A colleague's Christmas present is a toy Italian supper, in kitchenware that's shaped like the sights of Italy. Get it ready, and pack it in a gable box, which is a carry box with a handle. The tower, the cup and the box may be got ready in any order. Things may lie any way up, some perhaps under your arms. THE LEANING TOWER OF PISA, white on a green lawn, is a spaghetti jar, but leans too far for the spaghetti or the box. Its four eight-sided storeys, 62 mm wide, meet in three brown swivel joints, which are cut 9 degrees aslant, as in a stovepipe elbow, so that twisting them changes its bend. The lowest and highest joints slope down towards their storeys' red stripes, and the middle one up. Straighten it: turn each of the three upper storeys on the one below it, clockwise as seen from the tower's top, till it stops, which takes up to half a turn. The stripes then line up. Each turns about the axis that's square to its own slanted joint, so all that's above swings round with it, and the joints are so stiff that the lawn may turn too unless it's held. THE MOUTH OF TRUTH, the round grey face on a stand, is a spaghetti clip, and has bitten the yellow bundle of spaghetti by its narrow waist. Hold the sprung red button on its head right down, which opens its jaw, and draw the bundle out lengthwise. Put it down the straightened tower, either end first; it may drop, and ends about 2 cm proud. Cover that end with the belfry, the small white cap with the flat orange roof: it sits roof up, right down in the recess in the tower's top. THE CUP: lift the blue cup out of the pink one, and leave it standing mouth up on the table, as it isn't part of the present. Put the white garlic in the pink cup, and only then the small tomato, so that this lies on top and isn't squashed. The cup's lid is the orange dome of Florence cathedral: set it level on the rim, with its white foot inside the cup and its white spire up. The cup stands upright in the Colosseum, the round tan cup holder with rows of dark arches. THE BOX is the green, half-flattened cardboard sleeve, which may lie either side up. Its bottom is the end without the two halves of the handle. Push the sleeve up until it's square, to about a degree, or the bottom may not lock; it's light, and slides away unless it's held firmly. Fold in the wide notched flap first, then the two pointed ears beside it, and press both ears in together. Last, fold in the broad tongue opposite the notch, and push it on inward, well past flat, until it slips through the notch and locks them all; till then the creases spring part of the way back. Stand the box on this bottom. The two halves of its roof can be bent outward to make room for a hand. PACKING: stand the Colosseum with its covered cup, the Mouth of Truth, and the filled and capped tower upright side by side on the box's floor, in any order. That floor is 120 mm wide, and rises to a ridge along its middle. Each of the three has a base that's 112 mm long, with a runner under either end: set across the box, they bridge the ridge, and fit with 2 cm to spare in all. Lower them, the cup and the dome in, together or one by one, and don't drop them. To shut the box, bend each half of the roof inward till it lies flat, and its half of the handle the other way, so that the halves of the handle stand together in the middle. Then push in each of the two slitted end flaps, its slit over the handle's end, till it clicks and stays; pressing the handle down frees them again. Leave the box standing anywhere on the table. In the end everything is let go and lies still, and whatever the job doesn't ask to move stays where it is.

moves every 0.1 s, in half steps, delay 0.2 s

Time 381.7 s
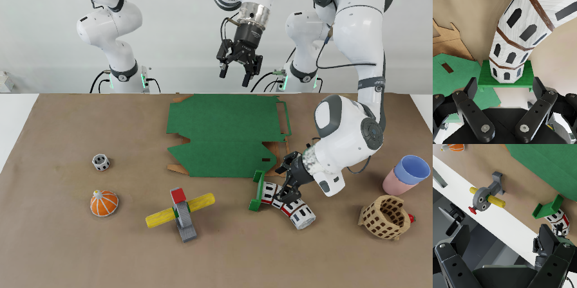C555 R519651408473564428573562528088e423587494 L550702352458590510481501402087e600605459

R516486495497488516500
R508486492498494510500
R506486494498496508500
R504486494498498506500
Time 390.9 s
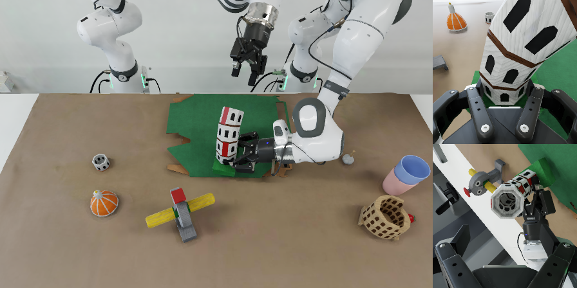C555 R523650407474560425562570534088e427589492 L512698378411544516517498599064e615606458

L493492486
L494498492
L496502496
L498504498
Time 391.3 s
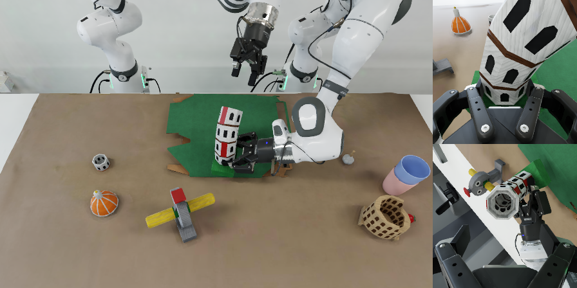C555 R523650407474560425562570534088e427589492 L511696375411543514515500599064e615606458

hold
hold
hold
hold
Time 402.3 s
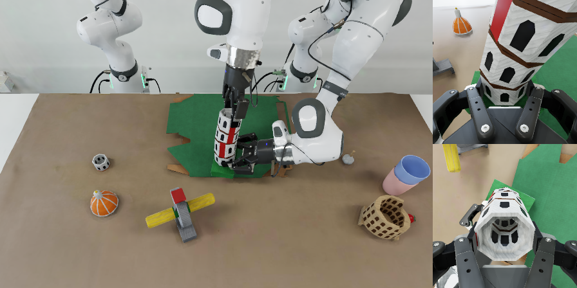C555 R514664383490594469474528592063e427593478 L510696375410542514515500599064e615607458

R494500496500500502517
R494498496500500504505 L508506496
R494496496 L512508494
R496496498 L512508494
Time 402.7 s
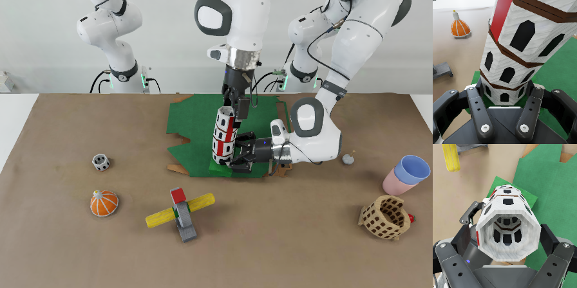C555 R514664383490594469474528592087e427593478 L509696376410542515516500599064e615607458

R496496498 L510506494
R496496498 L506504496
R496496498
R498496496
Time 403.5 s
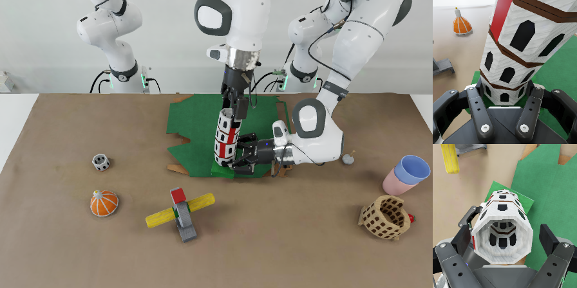C555 R513664383489594469473527592087e427593478 L511697375410542514515499599064e615607458

R502500496509412528500
R502500498513388537500
R502500498514376541500
R502502496516370543500
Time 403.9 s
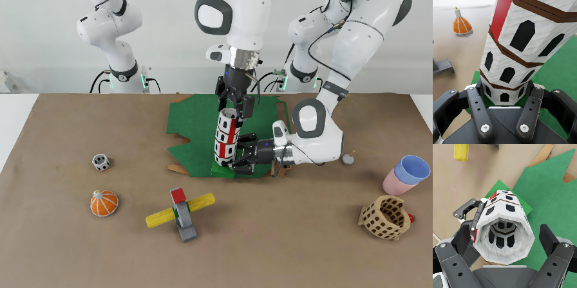C555 R514664383488594468437518575087e427593478 L511697375410542514515499599064e615607458

R500502496516368543500
R500502496516366545500
R502504496516366545500
R502504496516366545500
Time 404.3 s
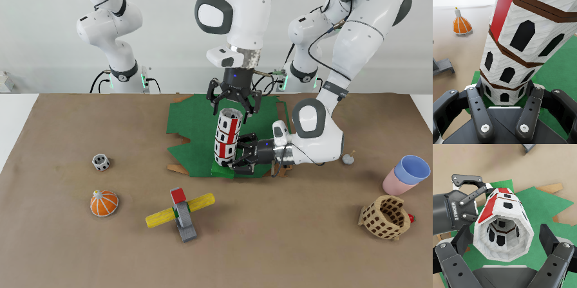C555 R513663383489594468402494517087e427593478 L511697375410542514515499599064e615607458

R504506496516366545500
R502506496518366545500
R502506496518366543500
R502506496518366543500
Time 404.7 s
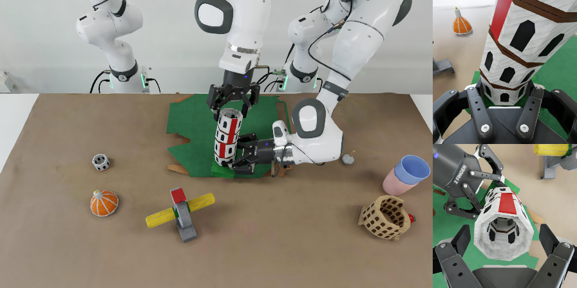C555 R513663383488594468419473449087e426593477 L510696375410542514515499599064e615607458

R504504496516366543500
R504504496516366543500
R504506498516366545500
R504506498516366545500
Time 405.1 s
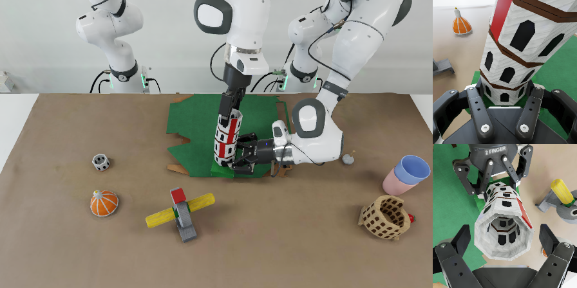C555 R513663382489594469479467408087e426593477 L510696375410542514515499599064e615607457

R504508498516366545500
R504506498516370543500
R502506498516374541500
R500506498515400533500
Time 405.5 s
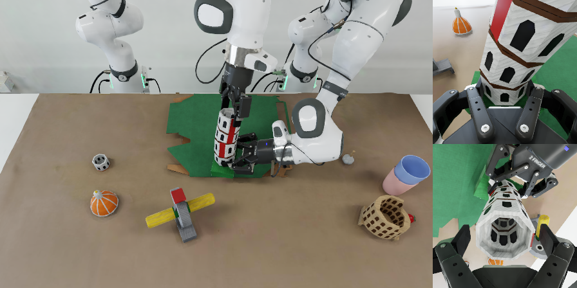C555 R514663382488594468551478417087e425593476 L510696375410542514515499599064e615607457

R500506498511426524500
R502506498507456514500
R504506498504476506500
R504506498502488502500
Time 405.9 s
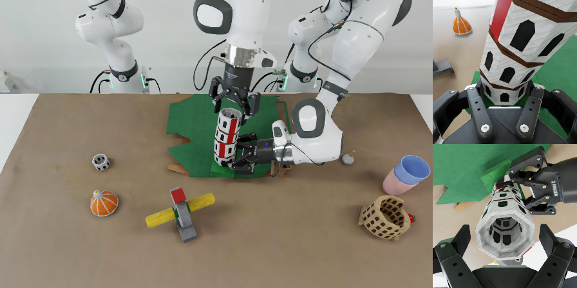C555 R514663383488594469584493446087e425593476 L510696375410542514515499599064e615607457

R502504496502494500500
R502504496
R502506496
R502504496
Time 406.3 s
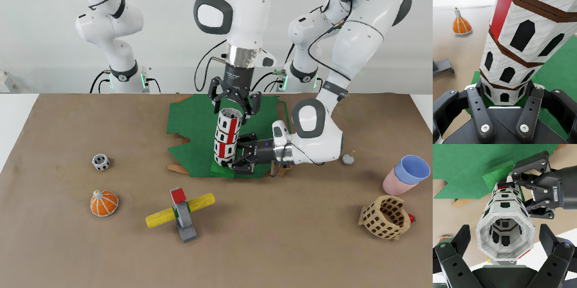C555 R514663383488594469586494449087e425593475 L510696375410542514515499599064e615607457

R502504498
R504502498500500500460
R504500498500500500460
R504498500500500500460
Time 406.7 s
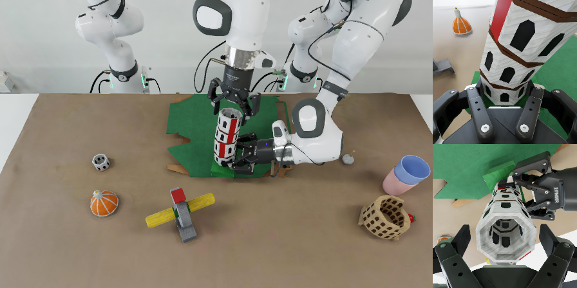C555 R514664382488595469586494450086e424593475 L510696375410542514515499599064e615607457

R502498500500500500460
R502500500500500500460
R502500500500500500460
R502500500500500500460
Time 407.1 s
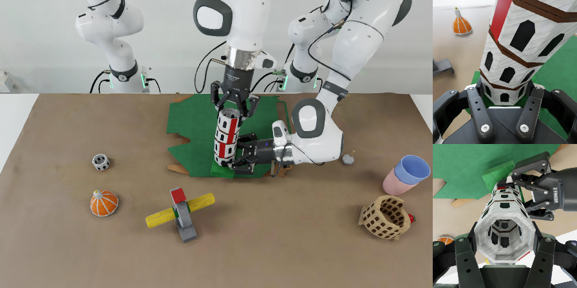C555 R514664382489594469587494450063e425593474 L510696375410542514515499599064e615607457

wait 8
R500500502498508496490
R498500500498516490490
R496500500497540478490
R494500500495560466490
R494500502494578460490
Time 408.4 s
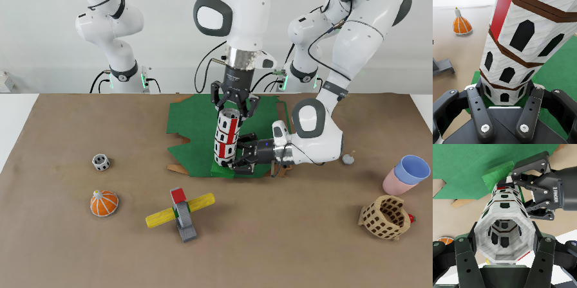C555 R514664382489595469584492446063e424593474 L510696375410542514515499599064e615607457

R494498504492586458490 L498500504
R496498506492592462490 L496498508
R498498506493596468490 L494498508
R502498504495598472490 L494498508
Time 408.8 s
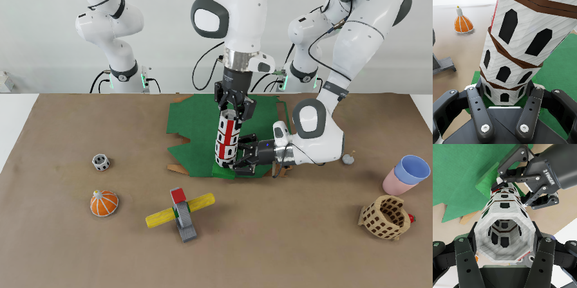C555 R514664381492595471554479418063e424593474 L511697374411543513514499599064e615607457

R506496502497600476490 L494498508
R508498498499600478490 L498498506
R514500493501600480490
R517502487501600480490 L506504498
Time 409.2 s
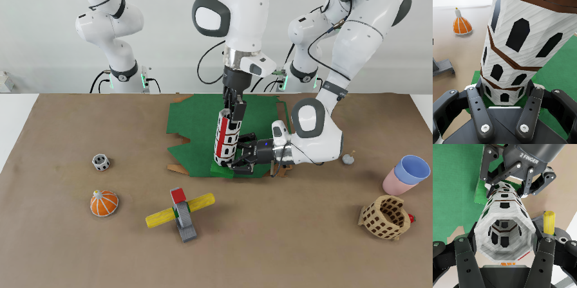C555 R513663382489595472507473404063e426594473 L510696375410542514515499599064e615607457

R515502485501600480490 L506504498
R513502482501602478490 L506504498
R511502482501602478490 L506504498
R507502482503602478490 L504504498
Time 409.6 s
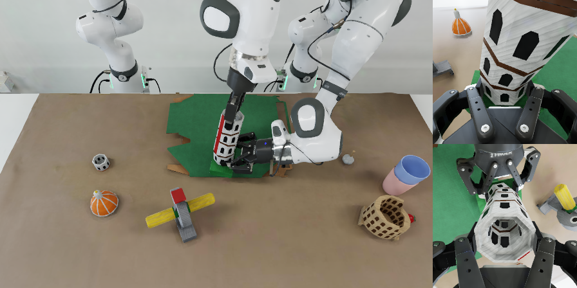C555 R515663380484596478459473413063e431598469 L510696375410542514515499599064e615607457

R505500482503602478490 L504502500
R503500482503602478490
R501498482503600480490
R499498484503600480490
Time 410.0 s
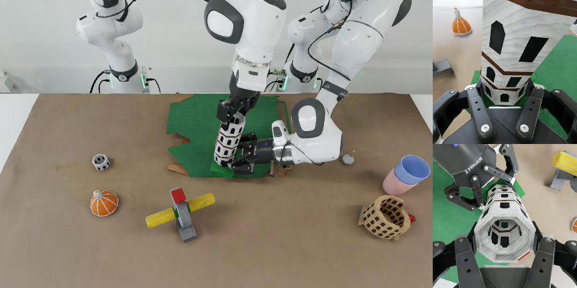C555 R515663378484598485420478444063e434603465 L510697375410542514515499599064e615607457

R497498484503600480490
R495498484501602480490
R493498486501602480490
R490498488501602480490
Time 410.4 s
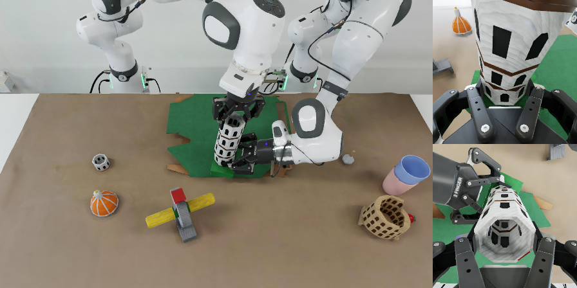C555 R515663377487599492402486489063e436605463 L510697375410542514515499599064e615607457

R488498490501602480490
R488498490501602480490
R486498491501602478490
R484498493499602478490 L498496498
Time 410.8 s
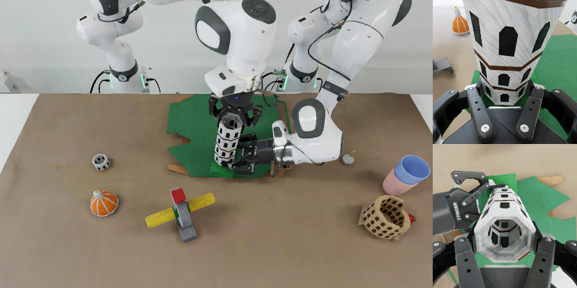C555 R514663376492600498408494538063e435606462 L511697375411542514515499599064e615607457

R480498495499600478490 L496496500
R480498499499582484490 L494496502
R480498501498566488490 L492496504
R484498501498546490490 L492496504
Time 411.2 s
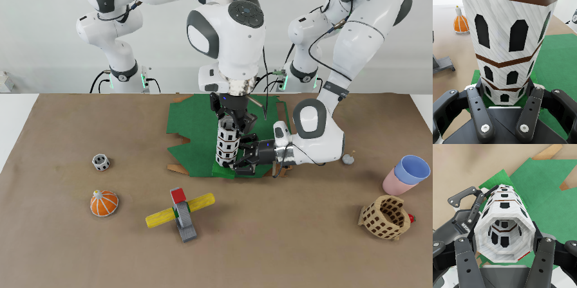C555 R513663375499600500434499575063e434605462 L511697375410542513514499599064e615607458

R486500499498536492490 L494498502
R488502500498526492490
R490502498498524492490
R490502496498522492490
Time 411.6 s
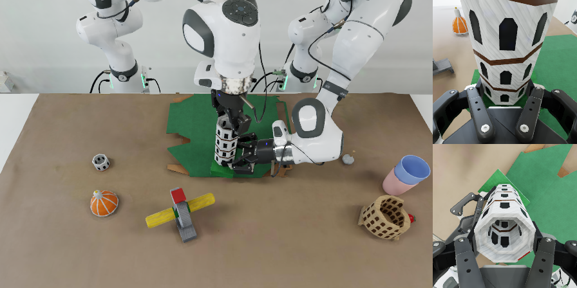C555 R512662375499600500443500582063e433603463 L510697376411542514515499599064e615607458

R490502494496522492490
R490502494496522492490
R490502494496522492490
R490502494496522492490
R490502494498522492490
R494500496498512494490
R498500498500504498490
R498500498500504498524
R498500498500504498524
R498500498500504498524
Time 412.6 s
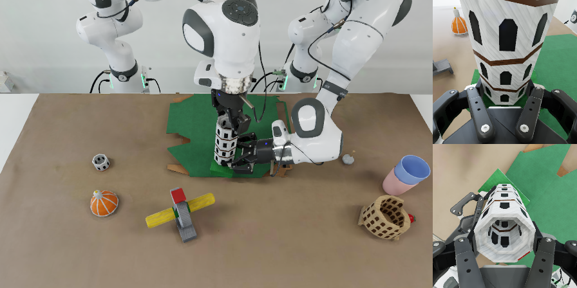C555 R512662376499600500444500583063e433603464 L510697376411543514515499599064e615607458

R496500498500504498517
R496498498500504498505 L504502498
L504502498
L504502498
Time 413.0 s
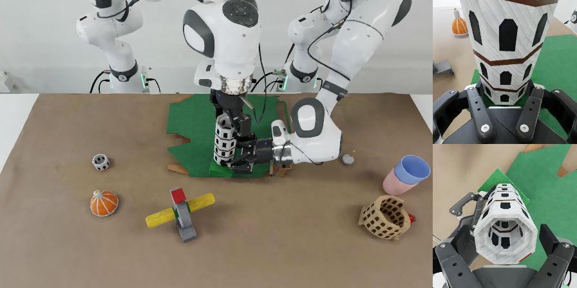C555 R512663375499600500444499583087e433603464 L510696375411542514516500599064e615607458

R504496504
R502496504
R502498504
R500498504
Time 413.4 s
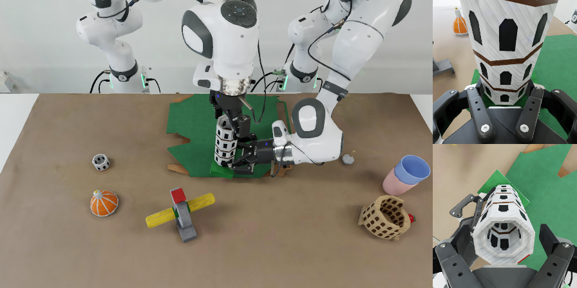C555 R512663375500600500445500583087e433603463 L510696375410542514515500599064e615607457

R498498504
R498498504
R496498502
R496498502
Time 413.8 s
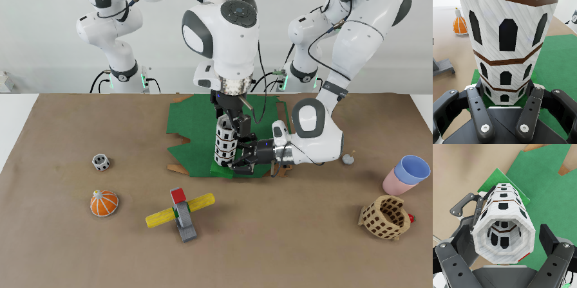C555 R513663375500600500445500584087e433603464 L510696375410542514515500599064e615607457

R496500502
R498488504498500500500
R498476504
R498444504494498496500
R498416502492498494500
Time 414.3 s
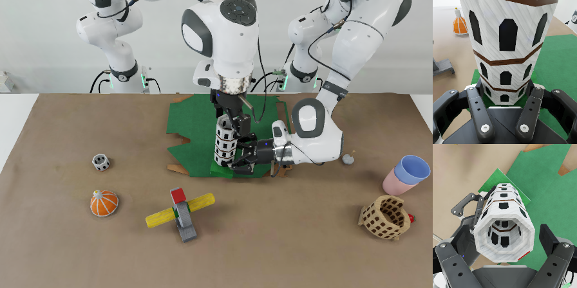C555 R513661375500600499445501584087e432602464 L510696375410542514515500599064e615607457

R488406488488484494500
R479408473486472493500
R456456442486444499500
R435500413486424503500
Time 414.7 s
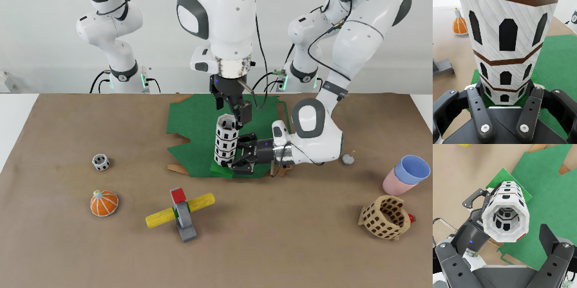C555 R512649374505600493442509581087e430600466 L510696375410542514515499599064e615607457

R424536389486410507473
R419556377484406509473
R421564377482404511475 L512504492500496500490
R427566381479402513490 L523506485500492500490
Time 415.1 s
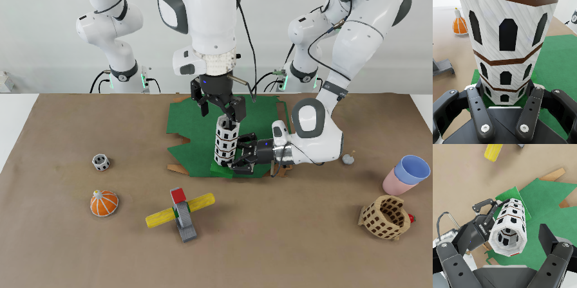C555 R502648361508599488415513552070e427599465 L510696375410542514515499599064e615607457

R429562385479402515500 L550512462500482502490
R430560387479402517500 L574516443498474502490
R432556389479404517500 L597522428496466500490
R434554391479408517500 L607524424496462500490
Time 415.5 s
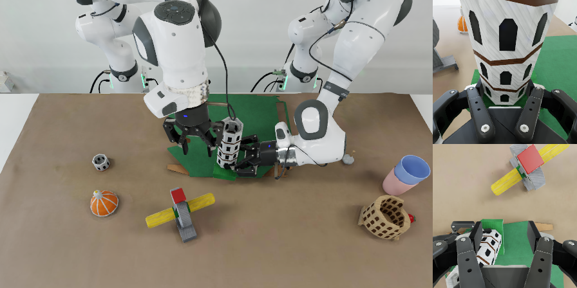C555 R490656344510598482401511506060e423602459 L515697371409541508508497600064e616607458

R450544410481426515500 L609526424494462500490
R463534428485444513500 L607528424494462500490
R484520455492464510500 L605528424494462500490
R497508472494478506500 L603528424494462500490
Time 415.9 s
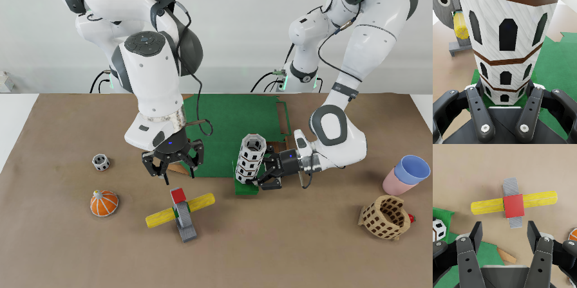C555 R481663331512597478405504468060e421604455 L531700358409541489487496599064e620607458

R503502480496486504500 L601528424494464500490
R501500480496488504500 L597530424494466500490
R499502480498490504500 L577526437494474502490
R497502480498492504500 L556522448494480502490
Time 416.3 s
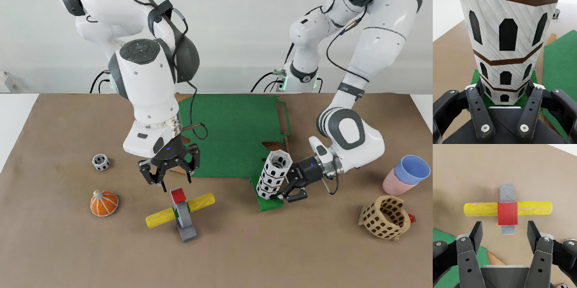C555 R481664331512597477408503462060e420605453 L547703347414541471467496594064e624608459

R497504482498494502500 L529516463492488502490
R499506486 L513512473492494500490
R498506492 L503508480492498500490
L501506482492500500490
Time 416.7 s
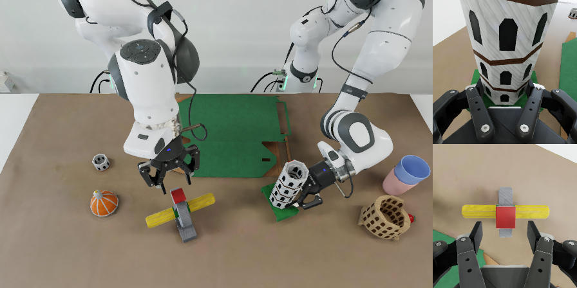C555 R480664328512596476409501459060e420606452 L554706343416541464459496591064e626609459

L501506484492500500490
R502498506 L501506484492500500490
R500498508 L499506486494500500490
R500498506 L498504490
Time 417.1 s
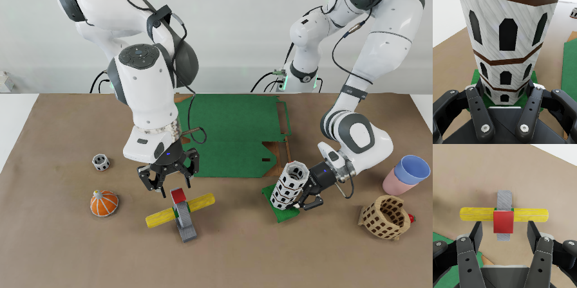C555 R480664327512596476409501458060e420608451 L554706342416541463459497591064e626610458

R498498506 L498500494
R498498504
R498498504 L502496502
R498498504 L504498504
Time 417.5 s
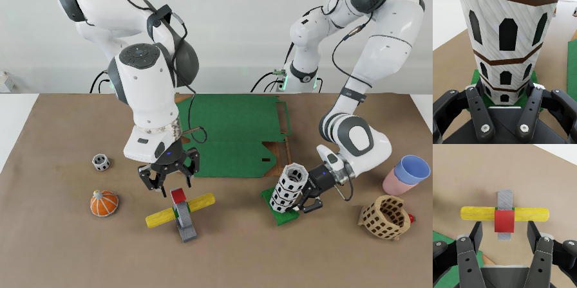C555 R480664327512596477409501458060e420608451 L554707340416539463459499591064e627611457

R498498504 L502498504
R498498504 L500500506
R498498504 L500500506
R498498504 L500500506
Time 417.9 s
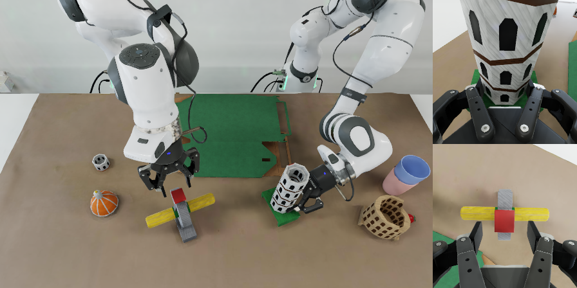C555 R480664328512596476409501458060e420607451 L554706340416539462458499591064e628611457

R498498504 L500502506
L500502506
L500502506
L500502506
R498504502 L500502506
R498504502 L500500504
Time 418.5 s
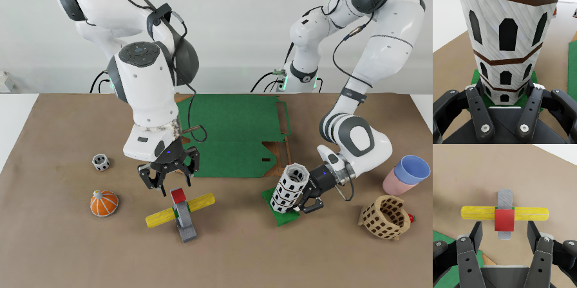C555 R480664328512596477409501458060e420607451 L554706340416539462459499591064e628611457

R498504502
hold
hold
hold
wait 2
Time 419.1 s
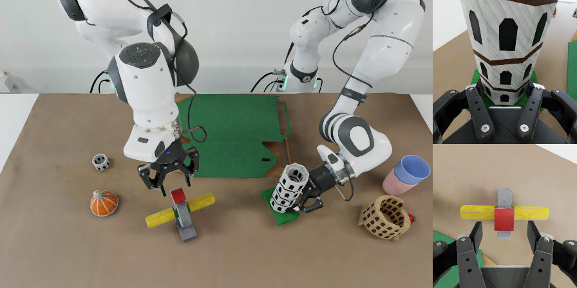C555 R480664328511597477409500458060e420607451 L554706340416539462459499591064e628611457

hold
hold
hold
hold
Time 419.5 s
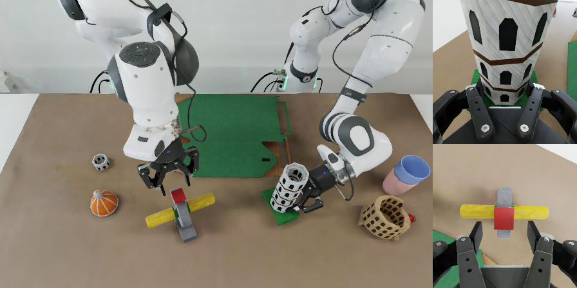C555 R480664328511597477409500458060e420607451 L554706340416540463459499591064e628611457

hold
hold
R502508496 L500506500
R504518494 L500512498504500498490
R504538490 L498524496506500496490
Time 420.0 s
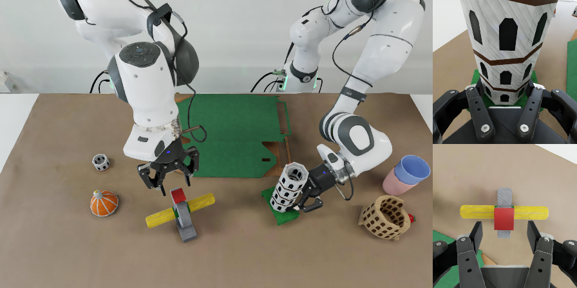C555 R480664328511597476409500458060e420607451 L554706341416540463459499591064e627611457

R507554486 L496534494508498494490
R509556484 L494536492508498494490
R509550482 L494534490506498496490
R509534484 L494528488
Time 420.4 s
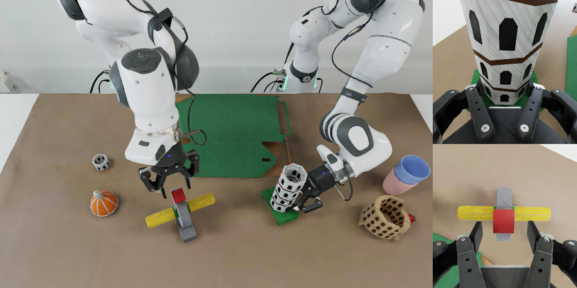C555 R480670328511597476409500458060e420607451 L554709341417543464460499591064e627611457

R507520486 L497524486
R507510486 L497520484
R506506488 L497518484
R506504488 L495516484
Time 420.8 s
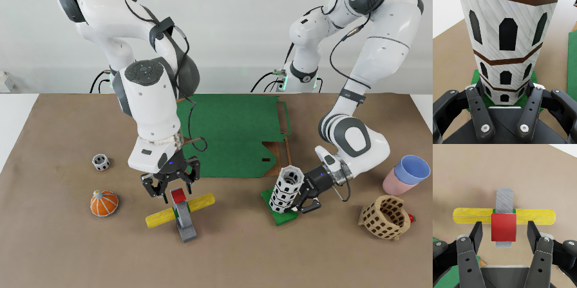C555 R480673327511597477409501458060e420608450 L554711342418545465460499592064e626611456

R506504488 L495516484
R504506488 L493516484
R504504488 L493512484
R504502488 L495508484
R504498490 L496508490
